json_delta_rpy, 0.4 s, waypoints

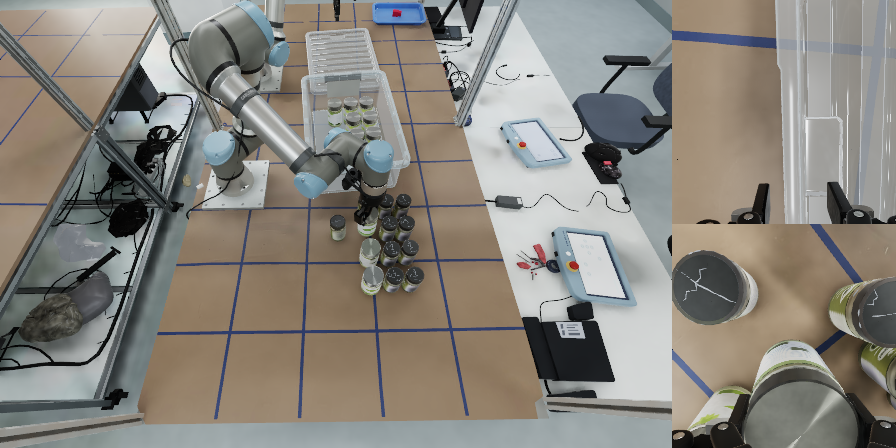R 529 -616 140, -1 0 -100, 65 76 0, 66. L 432 801 97, 0 -1 -100, 9 -100 1, 44. Camera 427 -1133 997, -1 50 -87, 100 -1 -2

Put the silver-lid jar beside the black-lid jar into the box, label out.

{"right": {"position": {"x": -3.6, "y": 20.3, "z": 92.4}, "rotation": {"roll": -0.2, "pitch": -0.2, "yaw": -4.2}, "grip": 0.29}, "left": {"position": {"x": 0.0, "y": 0.0, "z": -0.1}}}
